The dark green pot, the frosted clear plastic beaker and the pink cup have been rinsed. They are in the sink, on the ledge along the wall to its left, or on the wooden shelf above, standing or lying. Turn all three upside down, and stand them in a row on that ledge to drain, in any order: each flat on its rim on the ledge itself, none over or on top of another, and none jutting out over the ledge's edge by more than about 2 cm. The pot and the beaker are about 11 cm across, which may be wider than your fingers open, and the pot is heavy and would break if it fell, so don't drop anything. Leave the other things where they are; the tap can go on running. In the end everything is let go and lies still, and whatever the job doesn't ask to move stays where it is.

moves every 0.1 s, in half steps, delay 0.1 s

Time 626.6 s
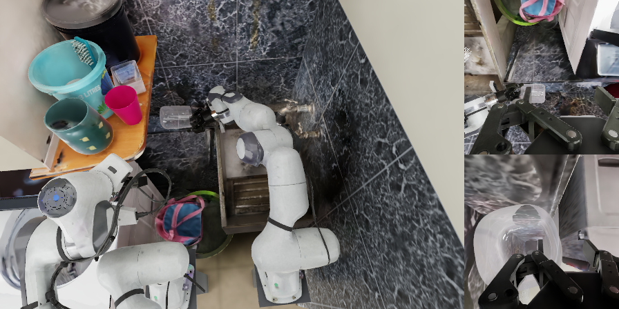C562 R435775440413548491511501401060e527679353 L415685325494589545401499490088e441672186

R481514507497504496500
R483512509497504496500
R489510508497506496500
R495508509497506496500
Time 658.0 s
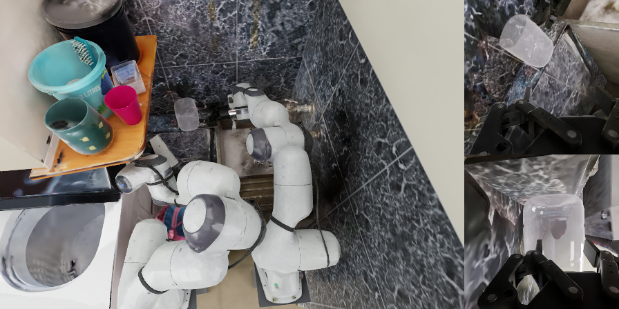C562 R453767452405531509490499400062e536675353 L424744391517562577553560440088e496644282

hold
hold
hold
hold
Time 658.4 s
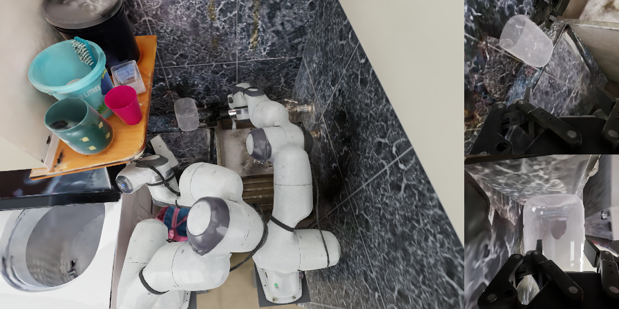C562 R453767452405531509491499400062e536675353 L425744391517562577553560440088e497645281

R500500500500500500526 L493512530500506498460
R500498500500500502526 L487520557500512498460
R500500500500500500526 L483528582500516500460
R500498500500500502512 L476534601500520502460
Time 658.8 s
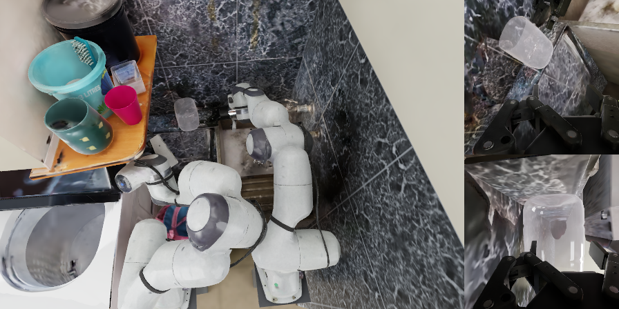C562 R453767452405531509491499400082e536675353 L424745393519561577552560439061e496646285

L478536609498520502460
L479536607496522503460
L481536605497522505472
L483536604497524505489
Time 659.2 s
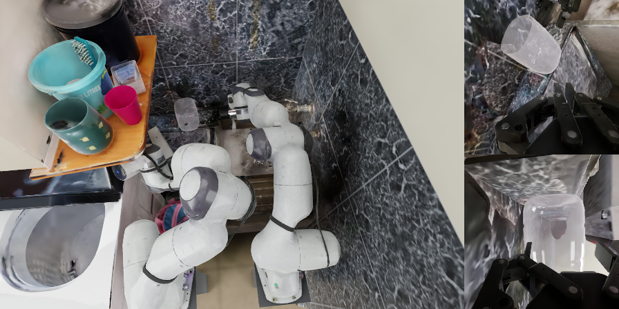C562 R453767452405531509490499400088e536675354 L421749407526560576548560436008e490649302

L483540602497524507500
L483544602495524507500
L481546603495524507500
L481546603493524507500
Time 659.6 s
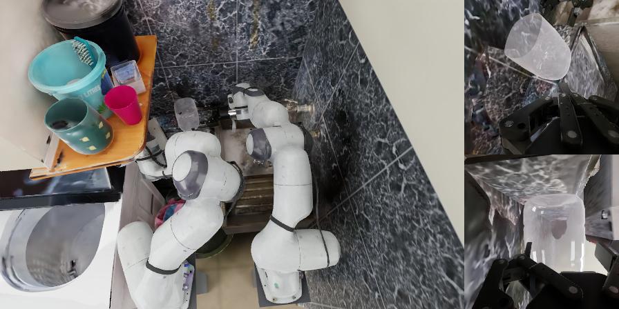C562 R452767452405531509490499400088e536675354 L419753420533559574543560433001e483654315

L481546603495524507500
L479544605495524507500
L481542603495524507500
R494504501 L481544605495524507500
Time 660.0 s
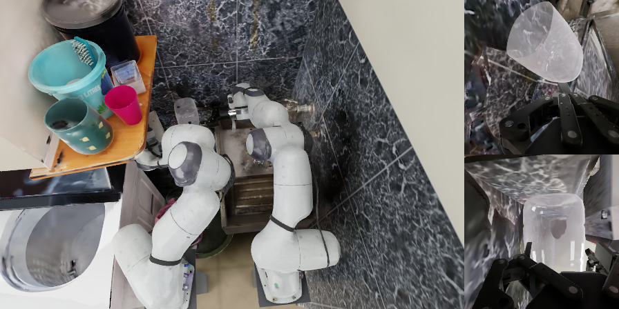C562 R452767452405531509491500400088e536675354 L416758433539559570536561429001e477663326

R488506504 L485542604495522505500
R485508505 L487538593495518505500
R481510505 L496536584494516503500
R479512506 L502530571494512503500
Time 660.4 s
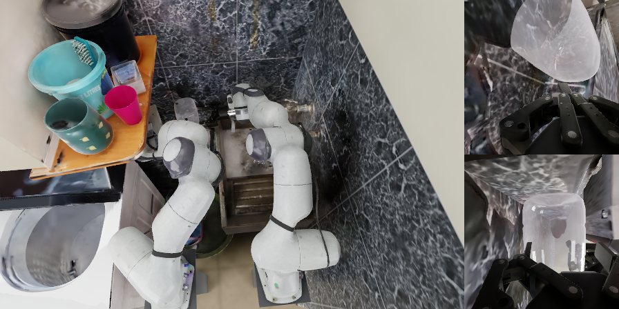C562 R451768452405530509491499400088e536677354 L414764446545560566528561426001e469672335

R479512508 L508524561494510503500
R481512507 L506514550496508503500
R481510507 L507510543497506505500
R483510507 L504506538
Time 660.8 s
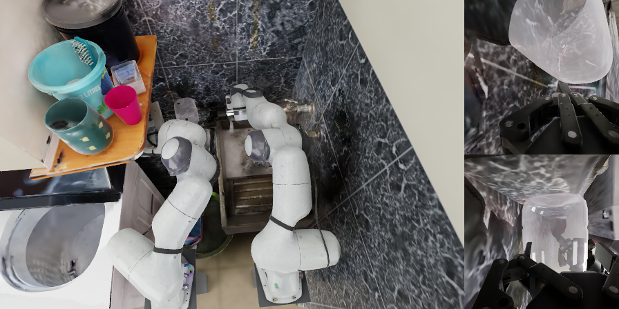C562 R449769452405529508491500400088e535678354 L415768452547561564526560424001e466678337

R485510507 L504504536
R485510507 L502504536
R485510509499504494500 L500504536
R485510509499504494500 L500502538
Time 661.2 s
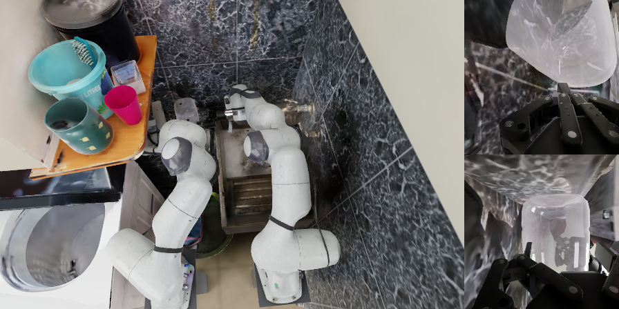C562 R447769452405529508492500400088e534680354 L417769454548561563524559423001e465680338

R487508508499504494500 L498500535
R491508506 L495496531
R493508505 L492494528
R495508505 L490492526
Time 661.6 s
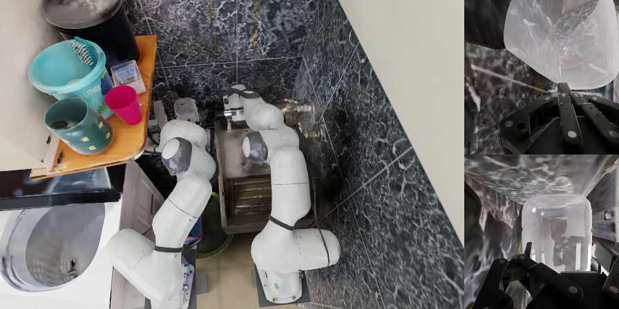C562 R446770453405529509491501400088e533680354 L418771455548562562524559423001e465681339

R497506505 L491492522
R496504503 L494496513
L497500505
hold
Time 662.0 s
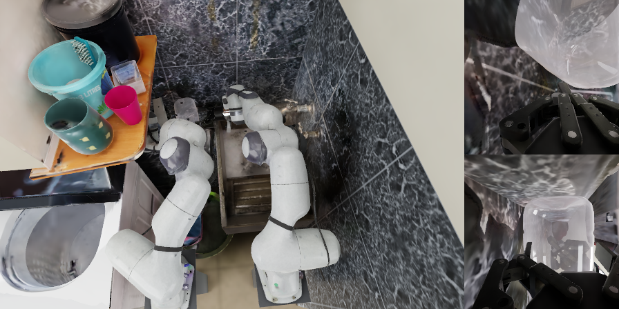C562 R445770453405531510490501401088e533680354 L417769459547561563524560424001e464681339

L501502496
L501502496
L502500498
hold
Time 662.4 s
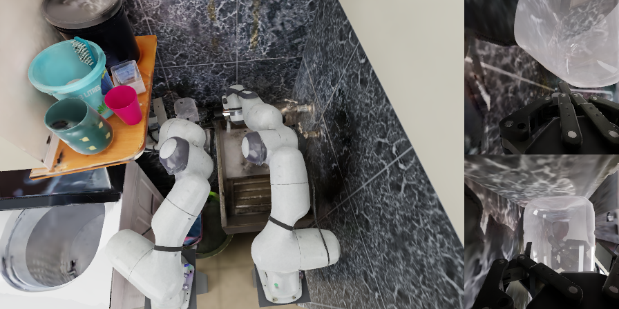C562 R445770453405531510490500401088e532680354 L417770459547562563523560423001e463681339

hold
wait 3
R488498500 L508498499
R480498501 L514498498
R474498502 L516498497
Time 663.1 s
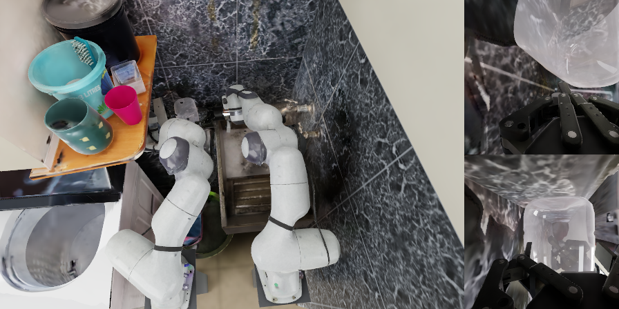C562 R445770453406531510490500401088e532680354 L417770459547562563523560423001e464681339

R476500504 L516498497
R481502505 L513498496
R487504506 L511498494
R493504505 L509498492
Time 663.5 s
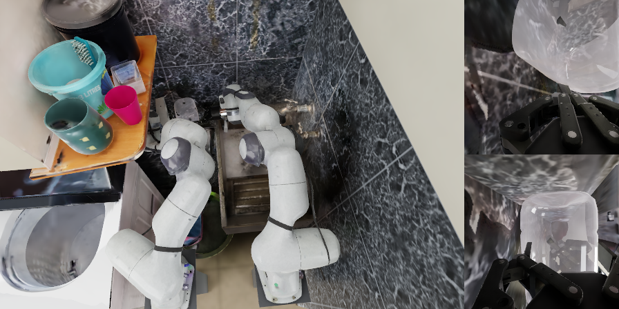C562 R441770453405531509490500400088e530681354 L420770459547562562523560423001e465681339

R497504505500500500491 L507498493
R497502505500500500492 L507498493
R496502503500500500492 L507498491
R492502501 L515496491
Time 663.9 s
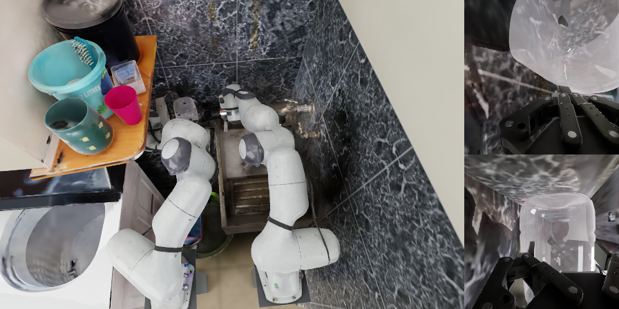C562 R442770454406531509490500400080e530682354 L419770459546563563523560423001e465681339

R492502499 L515496491
R492502499 L515496491
R492502499 L515496491
R492502499 L515496491
R492502499 L515496491
R492502499 L515496491
R492502499 L515496491
R492502499 L515496491
R488502500 L519496491
R482502499 L525496490
R478502500 L529496489
R474502500 L533496488
R474502500 L533496490
R476502500 L533496490501502494500
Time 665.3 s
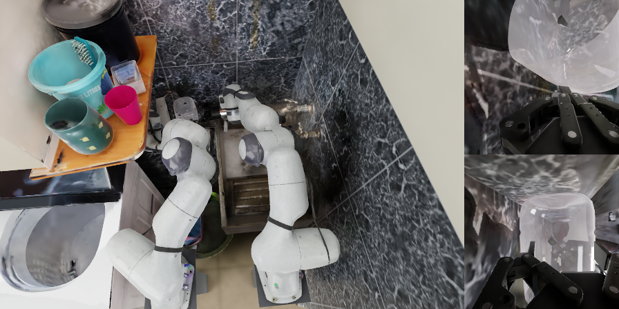C562 R442770454406531509490500400080e530682354 L419770459545563563523560423001e465681339

R476502500 L533496490501502494500
R476502500 L533496490501502494500
R476502500 L533496490503502493500
R476502500 L533496490503502493500
R476502500 L533496490503504493500
R476502500 L533496490501504494500
R476502500 L533496490501504494500
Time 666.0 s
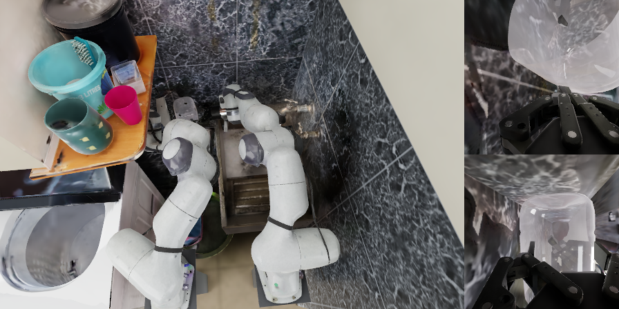C562 R441770454405531509490500400080e530682354 L419770459544564563523560423001e466681338

R476480500 L531478491501504494500
R478460500 L529460491501504494500
R481440493501498508500 L532444485505504491500
R484422487501496516500 L536430476506506489500
R491412469502490524500 L545426456511510484500
R498408454501486532500 L555426440517514479500
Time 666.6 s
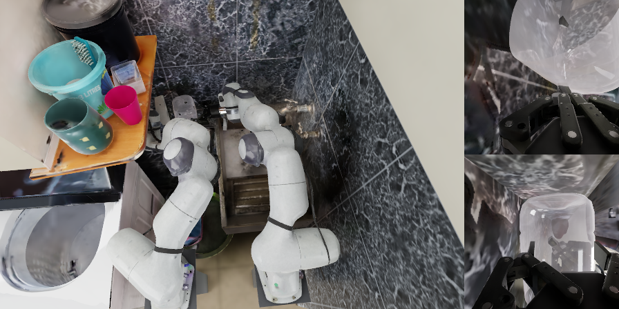C562 R440766454405529508492500400080e530681354 L418765459543563565524561425001e467679337

R504416440500484536500 L561440427522516476500
R506426438502484534500 L563452427524516476500
R503438445503488528500 L558462437525514478500
R498448452504490524500 L554470446523512482500
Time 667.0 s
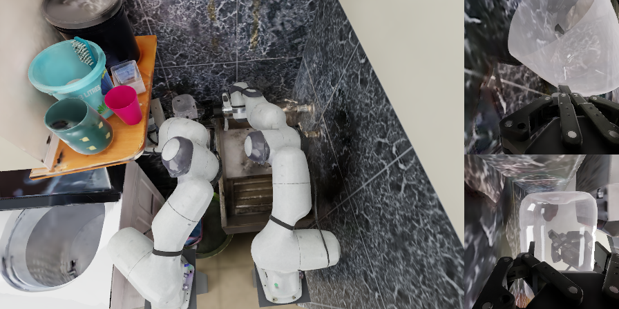C562 R443759448401515500500498400080e535681355 L420758451550555567526564428001e468672335

R495456456503490520500 L552472457522512484500
R493460459503492518500 L549474463520510485500
R494466463503492516500 L548472470520510485500
R492468467504494513500 L545474478518508487500
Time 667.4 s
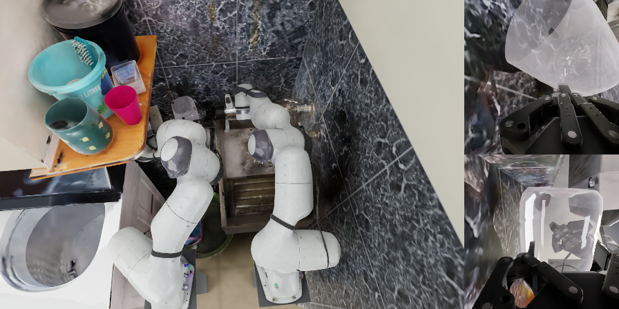C562 R444756444400507495505498400080e538681355 L422757444555548568527567431001e469669333

R491472469504494513500 L545476480516508487500
R491474469504494513500 L545478480516508487500
R491476469503494516500 L545478478516510487500
R491478471502494514500 L544480483516510489500
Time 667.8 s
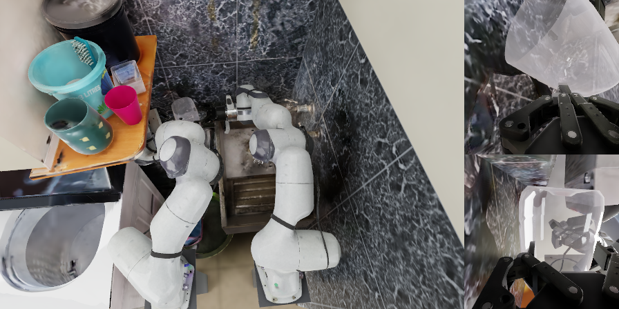C562 R445755442400504493507498400080e539681355 L423757442556545569528568433001e469668333

R488480476504496512500 L542478487514508489500
R487480480504498510500 L539478493513508492500
R485478484505498507500 L538476498513506492500
R485478484505498505500 L538476500513508492500
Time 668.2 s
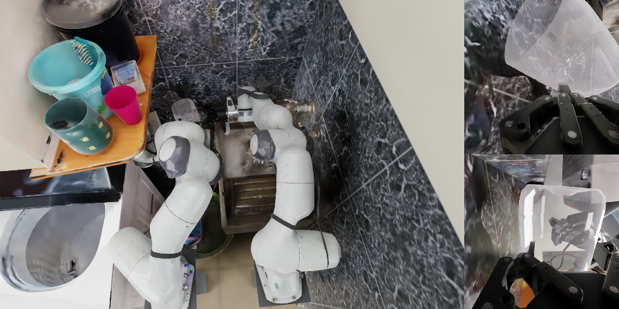C562 R445755440400501492508497400080e540682355 L423757440557543569528569433001e469667333

R485478484505498505500 L538476500513508492500
R485478484505498505500 L538478500511508492500
R485478484505498505500 L538478500511506492500
R485478484505498505500 L538478500511506492500
R485478484505498505500 L538478500511506492500
R485478484505498505500 L538478500511506492500
R485478484505498505500 L538478500511506492500
R485478484505498505500 L538478500511506492500
R485478484505498505500 L538478500511506492500
R485478484505498505500 L538478500511506492500
R485478484505498505500 L538478500511506492500
R485478484505498505500 L538478500511506492500
R485478484505498505500 L538478500511506492500
R485478484488498504500 L540478497511506492500
R485478484472498503500 L540478497511506492500
R485478484445498501500 L540478495511506492500
R485478484427498498500 L540478495511508492500
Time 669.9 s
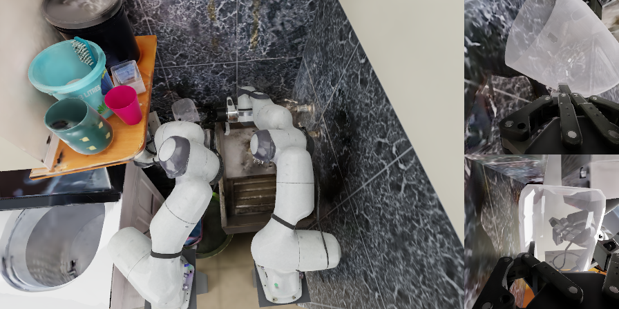C562 R445755440400501492508489401080e540682355 L423757440557543570528569433001e469667333

R485478484406498497500 L540478495513508492500
R485478484390498496500 L538476496513508492500
R483478485377498494500 L536476498511506494500
R483478483369498494500 L535474500511506494500
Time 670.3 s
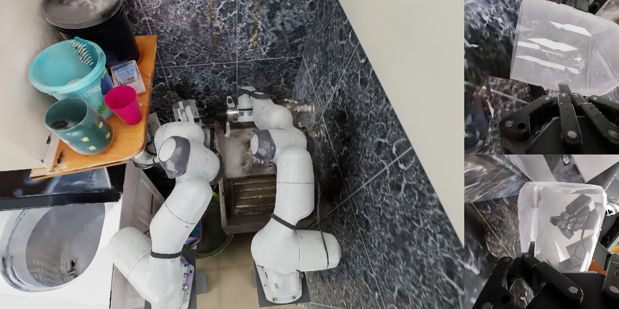C562 R446755441400501492506444417080e540682355 L424758438558543569528569433001e469667333

R483480481363496495500 L533474503511504494500
R482480477361496493500 L533474505511504494500
R480478475365496494500 L531476505512504496500
R478476475369496496500 L531478505512506496500
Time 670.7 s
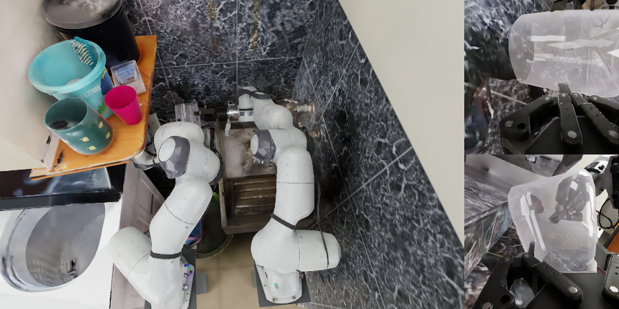C562 R446755442400501492501404473080e540682355 L425757438559542569529569434001e469666332

R475476474374496497500 L529480505510506496500
R475474474376496496500 L529482505510504496500
R473472474382496497500 L529482505510504496500
R473468474386496499500 L529484505510504496500
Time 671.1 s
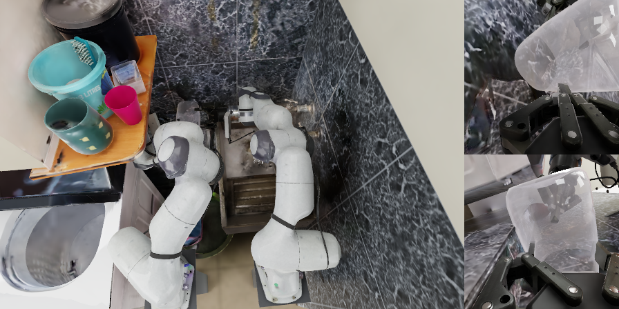C562 R447756441400502492495408538080e539682355 L425756438559541570530569434001e469666332

R473466474392496498500 L530484507508506497500
R474466476396498499500 L530486507508506497500
R474466478402498498500 L530486509508506497500
R474464478407498499500 L532488509508506497500
